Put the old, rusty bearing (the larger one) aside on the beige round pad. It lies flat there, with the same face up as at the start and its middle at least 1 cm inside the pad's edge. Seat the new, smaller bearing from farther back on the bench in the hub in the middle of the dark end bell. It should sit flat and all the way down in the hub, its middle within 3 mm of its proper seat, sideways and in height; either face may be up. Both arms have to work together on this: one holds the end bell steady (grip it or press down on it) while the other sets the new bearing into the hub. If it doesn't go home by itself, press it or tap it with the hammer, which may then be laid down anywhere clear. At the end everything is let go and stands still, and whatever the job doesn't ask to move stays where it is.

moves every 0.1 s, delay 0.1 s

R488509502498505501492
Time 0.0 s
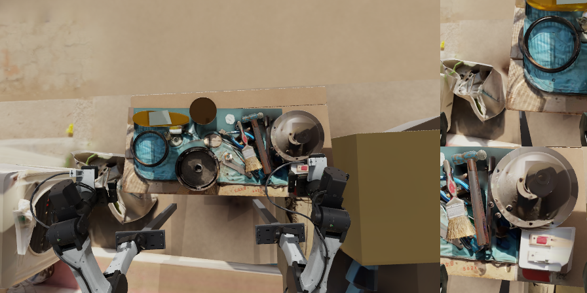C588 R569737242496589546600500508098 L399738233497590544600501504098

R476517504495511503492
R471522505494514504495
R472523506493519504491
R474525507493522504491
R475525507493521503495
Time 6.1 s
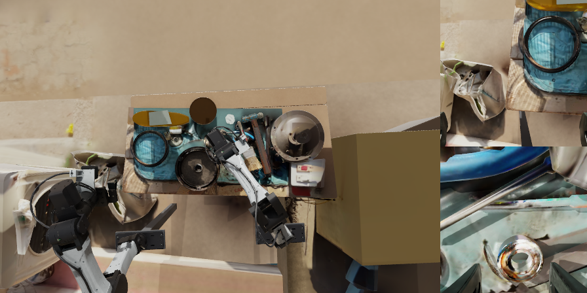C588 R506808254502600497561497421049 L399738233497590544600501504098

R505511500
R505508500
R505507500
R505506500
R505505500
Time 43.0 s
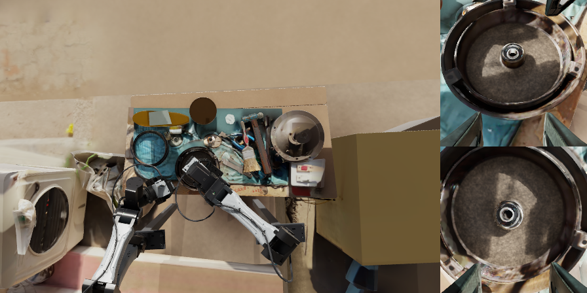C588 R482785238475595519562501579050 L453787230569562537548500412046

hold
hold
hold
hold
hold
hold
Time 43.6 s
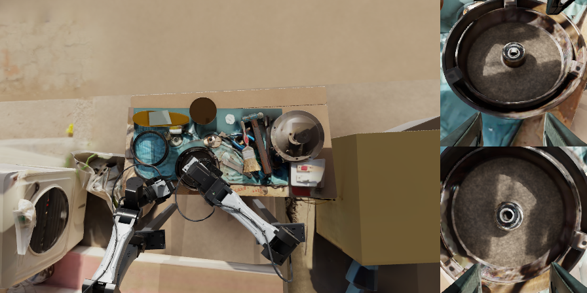C588 R482784238475595519562501579050 L453787230568562538548500412046

hold
hold
hold
hold
hold
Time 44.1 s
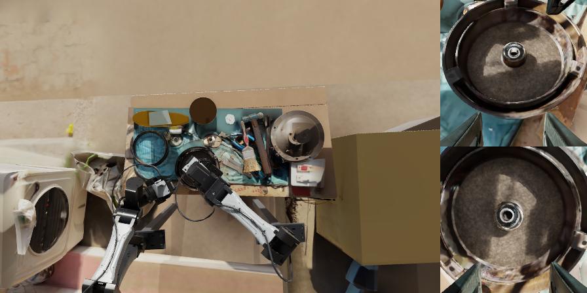C588 R482784238475595519562501578050 L453787230568563538548500412046

done
